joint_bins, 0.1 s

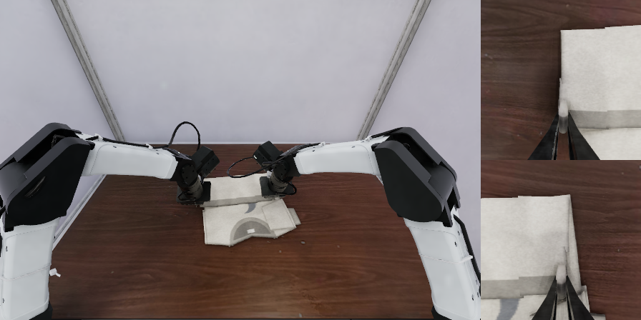R joints 41 128 94 -36 13 32, 405 -107 23, 40 3 -92, 10 -99 1, 11. L joints -39 121 82 -35 -14 -40, 373 151 23, 36 2 -93, 4 -100 -1, 11. Camera -79 6 575, 77 0 -63, 0 -100 0

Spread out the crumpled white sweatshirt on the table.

128 128 129 127 128 128 0 128 128 128 128 128 128 0
